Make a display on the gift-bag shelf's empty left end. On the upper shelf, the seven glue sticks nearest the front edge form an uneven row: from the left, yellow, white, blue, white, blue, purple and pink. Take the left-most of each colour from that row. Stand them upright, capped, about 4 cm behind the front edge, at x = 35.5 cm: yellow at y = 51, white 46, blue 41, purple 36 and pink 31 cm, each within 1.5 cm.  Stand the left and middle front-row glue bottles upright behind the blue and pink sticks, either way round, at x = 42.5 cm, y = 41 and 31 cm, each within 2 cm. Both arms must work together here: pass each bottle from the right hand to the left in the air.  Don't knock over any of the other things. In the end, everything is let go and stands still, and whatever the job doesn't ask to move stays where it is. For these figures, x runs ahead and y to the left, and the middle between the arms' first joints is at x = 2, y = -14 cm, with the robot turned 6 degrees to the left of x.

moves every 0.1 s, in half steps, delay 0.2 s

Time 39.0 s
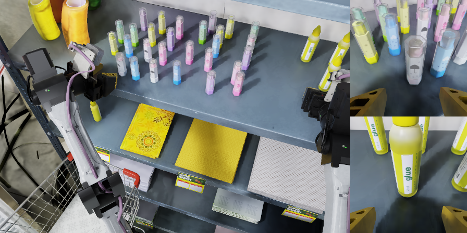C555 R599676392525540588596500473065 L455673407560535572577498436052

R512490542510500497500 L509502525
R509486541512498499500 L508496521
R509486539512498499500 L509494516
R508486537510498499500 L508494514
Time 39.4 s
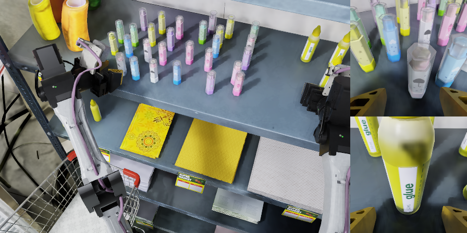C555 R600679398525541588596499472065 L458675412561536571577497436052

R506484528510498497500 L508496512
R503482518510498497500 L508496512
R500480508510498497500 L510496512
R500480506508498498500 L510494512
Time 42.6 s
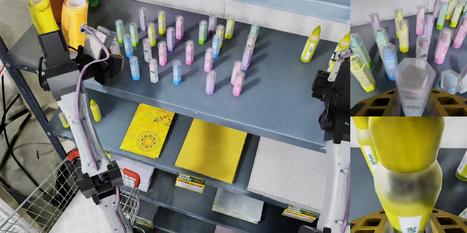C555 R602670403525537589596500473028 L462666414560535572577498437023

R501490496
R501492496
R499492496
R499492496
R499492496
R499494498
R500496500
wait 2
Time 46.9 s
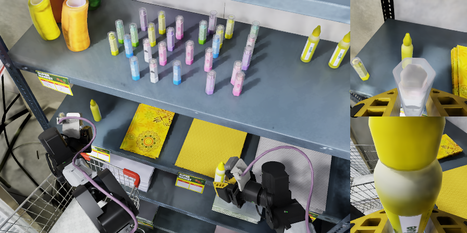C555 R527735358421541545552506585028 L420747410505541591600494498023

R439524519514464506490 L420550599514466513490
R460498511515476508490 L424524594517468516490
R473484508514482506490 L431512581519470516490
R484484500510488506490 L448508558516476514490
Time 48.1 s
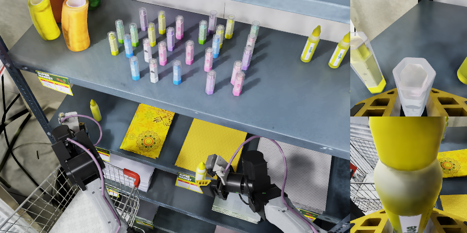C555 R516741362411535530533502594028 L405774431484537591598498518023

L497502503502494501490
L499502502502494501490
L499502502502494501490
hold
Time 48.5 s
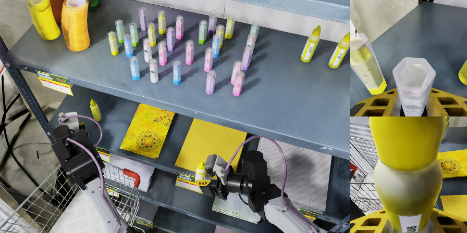C555 R516741362411535530533502595028 L404774431483537591598498519023

hold
hold
L499502496
L501502498
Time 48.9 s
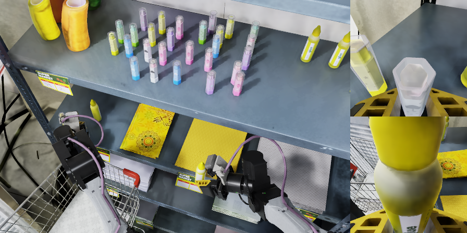C555 R516741362411535530533502595028 L404774432481536591598499521023

L501502498
L501502498
L501502498498500501522
L501502498498500501522
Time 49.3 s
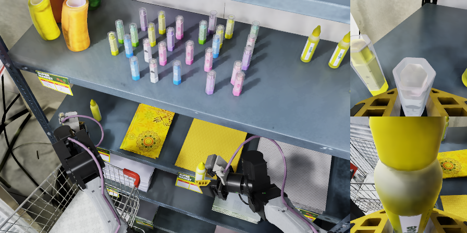C555 R516741362411535530533502594028 L404774432481536591598499521023

L501502498498500501516
hold
hold
hold
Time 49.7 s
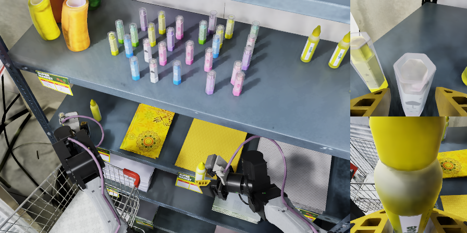C555 R516741362411535530533502594028 L404775431481536591598499521044

L504492484
L508484469
L512468445
L511440437505504505500
L516422437510508506500
L524424444510512506500
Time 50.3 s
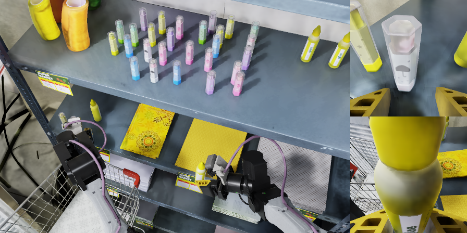C555 R516741362411535530533502594028 L408776423482541590598497522044

L547436454507520504500
L563446459505528503500
L587442453502538501507
L603434446502546501507
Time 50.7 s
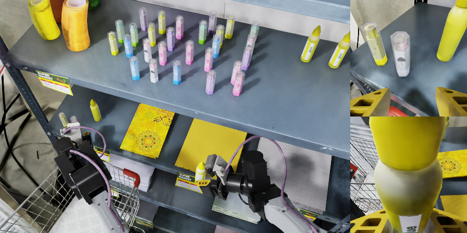C555 R516741362411535530533502594028 L412768415485537592598498517044

L618430438502552501500
L625432436502554499500
L627446434498554499500
L627456434495552495500
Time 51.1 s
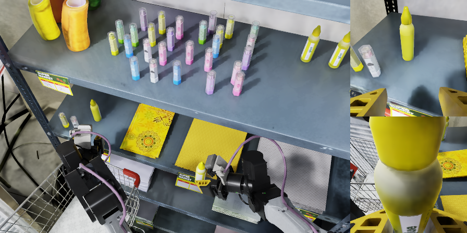C555 R516741362411535530533502594028 L427757407502535594600500498051

L621464435494552493500
L621472435492552492500
L615476435492550492500
L612476433492550492500
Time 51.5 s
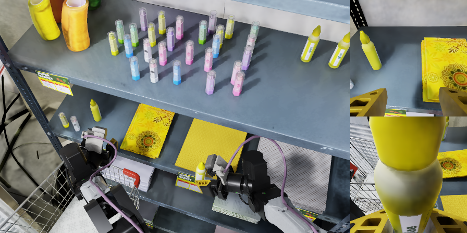C555 R516741362411535530533502594028 L445746398525533591596502472051

L608470435494550493500
L606466435496550495500
L603458436498550494500
L602456434498552494500
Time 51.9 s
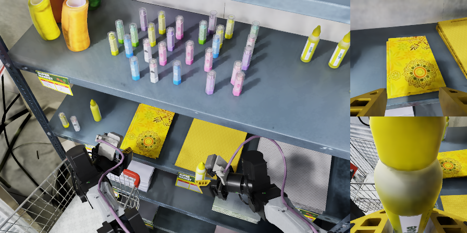C555 R516741362411535530533502594028 L460743389545536582588500452051

L601456430498554494500
L600458428498556494500
L605458421500558494500
L609456414500560494500
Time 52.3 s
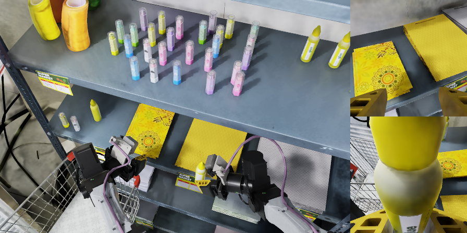C555 R516741362411535530533502594028 L474738381563537568573500432051

L612454409500562492500
L610450409500564492500
L601452414500560492500
L591454418499554490500
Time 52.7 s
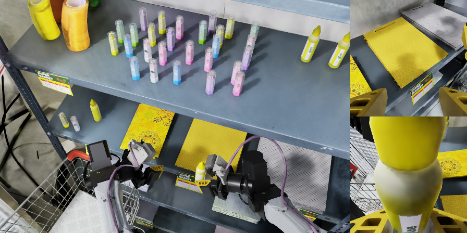C555 R516741362411535530533502594028 L491734370581538544548500412051

L569460435497540490500
L552462448497530490500
L529464469500516492500
L516468481500508492500
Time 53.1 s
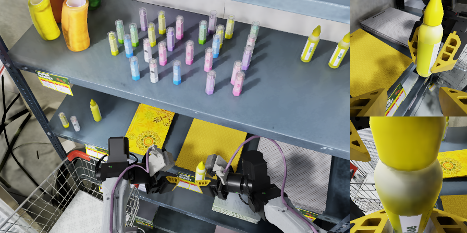C555 R516741362411535530533502594028 L503732361589538524526499403051

L506472486500504492500
L505474488500502492500
L505474488500502492500
L505474488500504492500
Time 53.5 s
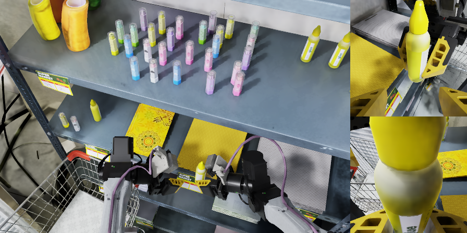C555 R516741362411535530533502594028 L505731359590538520522499402051

L506476490498504492500
L504484493498502494500
L503494495
hold
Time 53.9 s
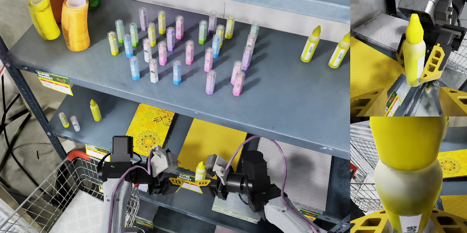C555 R516741362411535530533502594028 L505727358591536519521499402051

hold
hold
hold
hold
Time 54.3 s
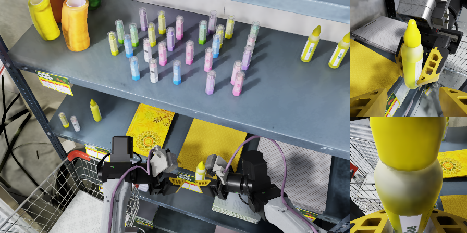C555 R516741362411535530533502594028 L505727358592535519521499402051

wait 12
L511502503500500500509
L524504506500500500509
L534502509
L532500518
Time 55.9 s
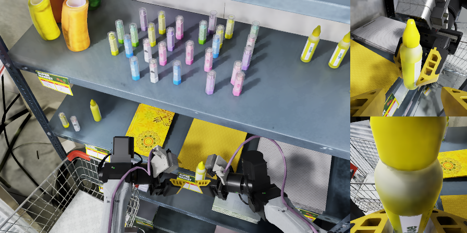C555 R516741362411535530533502594028 L507728357592534517519498402059

L530496527501492502500
L529498529501490502500
L525496528502490501500
L518496528502490501500
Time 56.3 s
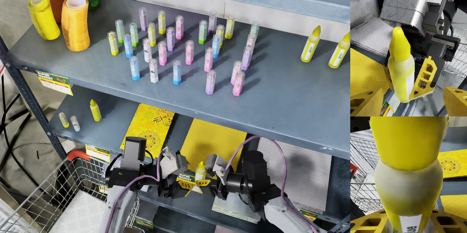C555 R516741362411535530533502594028 L514728357593535514516497401059

L516494527504490501500
L515496523504492501500
L510498520504492501500
L510498520502492501500
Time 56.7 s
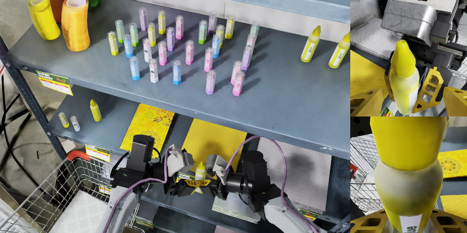C555 R516741362411535530533502594028 L517728358593535515518497402059

L512498520502494501500
L509498518504494501500
L510500520504494501500
L512500520505494503500
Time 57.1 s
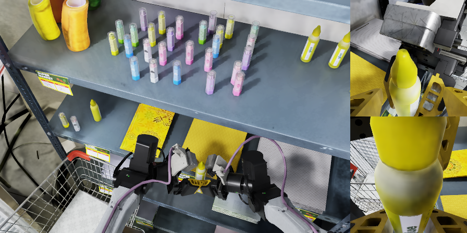C555 R516741362411535530533502594028 L519728359592535516518496402059

L511498518505494503500
L505498517504494501500
L500496516504494501500
L498498515504494501500
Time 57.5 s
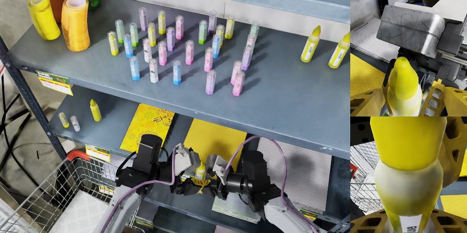C555 R516741362411535530533502594028 L521728359592535516518496402059

L498498515504494501500
L498498515504494501460
L499500513502496501460
L500500508502498501478
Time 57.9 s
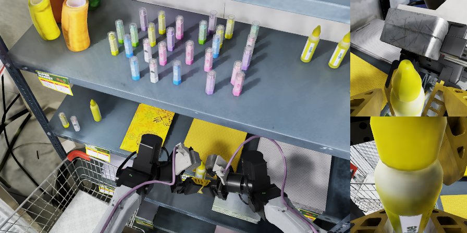C555 R516741362411535530533502594028 L521728360592535517520498402041

L501500502500500500491
L501500502500500500491
L501500502500500500491
hold
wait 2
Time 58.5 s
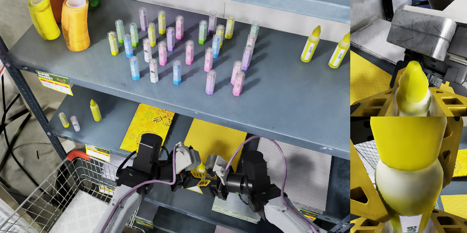C555 R516741362411535530533502594028 L521728361592535518520498402028

hold
R500498500502498499528
R500498500502498499528
R500498500500500500519
L499494498
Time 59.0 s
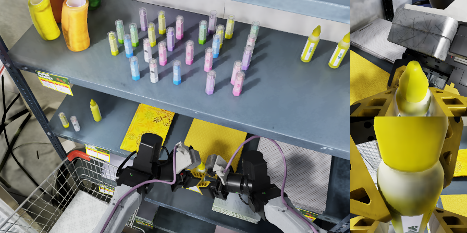C555 R516741362411535530533502594046 L521728361592535519521498402028

L499494498
L499494498
R515498496 L488492503502494499490
R530498489 L475492509502488499490
R556496478500502500500 L453492519502478499490
R573498465498504501500 L439498527498472501490
R580502451496508499500 L438508530496468501490
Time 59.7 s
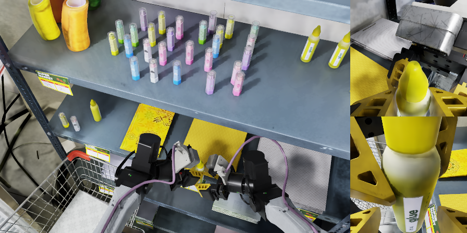C555 R519740362412535532534500594055 L517727363591535525526500404028

R578504443492512500500 L441516527494470500490
R575504440490518501500 L445522526496470499490
R574504438488524501500 L444526530494466500490
R574506438488528501500 L434530539496458501490
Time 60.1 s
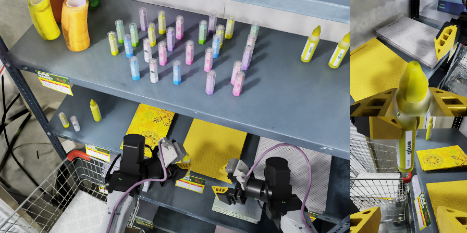C555 R532737358415534541542497590055 L508727369585534539542500409028

R574508438486530502500 L423528553498450501490
R560514446482524503500 L413528562500442500490
R545520452481516505500 L411528566502440501490
R519526466481506505500 L407526569504438501490
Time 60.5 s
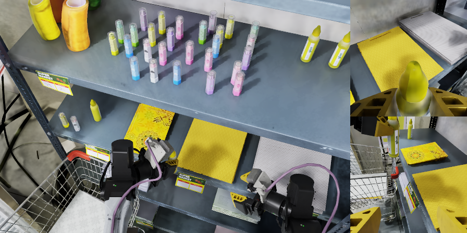C555 R545732351424532557559493581055 L497732374574536556561497421028

R506526476483500505500 L404522572504438501490
R497520480487496506500 L403518577507438502490
R495514483491496505500 L404516579507438502490
R494512487493496504500 L402520589507440502490
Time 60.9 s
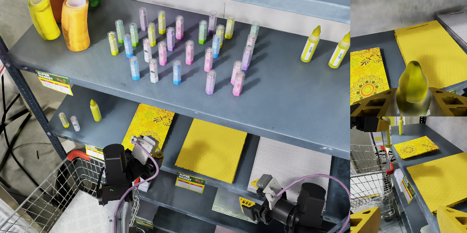C555 R550733348428534561564497577055 L482738385551537577584497446028

R494512487493496504500 L399518599509438502490
R497510490495498504500 L401514608511442503490
R498508492 L404504612514446504490
R499504496 L410492616518452505490
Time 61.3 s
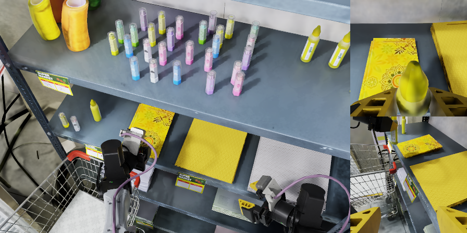C555 R549734346427534559563500578055 L470747398529542586595495471028

L415476626522456506490
L417468633525460508490
L418472637523460508490
L425478625521464507490
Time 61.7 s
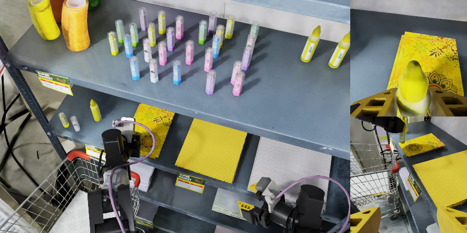C555 R549735346426534558562500578055 L459754414510544589599496490028

L430482613518466505490
L444492584516472504490
L456502564514478504490
L469520538511484503490
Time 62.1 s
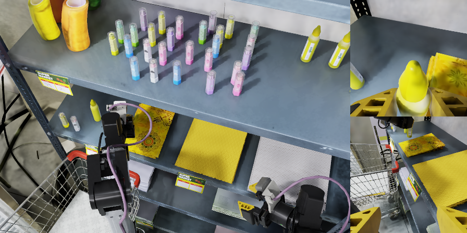C555 R549735346426535558562501578055 L450756432497541591600498505028

L478532525509490504490
L486526516511492503490
L489518511511494503490
L490502509511494503490
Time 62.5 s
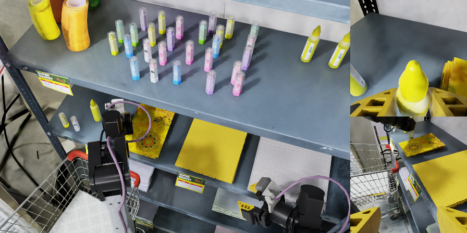C555 R549735346426535558562501578055 L447763435492541591600499509029

L490504503507494502490
L492504500504496501490
L492504500
L494506500
